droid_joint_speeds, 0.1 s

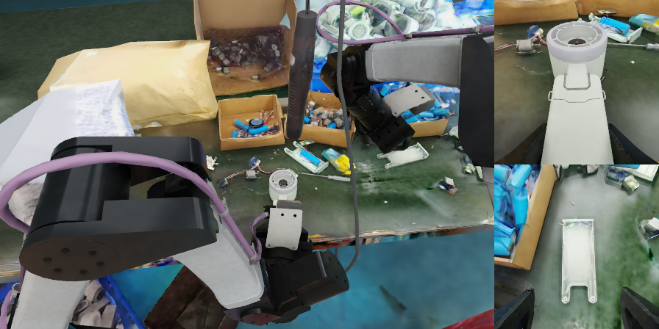R joints 23 132 103 -63 42 93, 444 -239 86, 25 -61 -75, -93 -36 -2, 61. L joints -75 124 48 23 -63 -50, 245 -9 26, 93 -2 -36, -2 -100 0, 38. Camera -81 4 569, 66 10 -75, 9 -99 -4

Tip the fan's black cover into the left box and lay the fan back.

[0.00, 0.00, 0.00, 0.00, 0.00, 0.00, 0.30, 0.00, 0.00, 0.00, 0.01, 0.00, 0.01, 1.00]
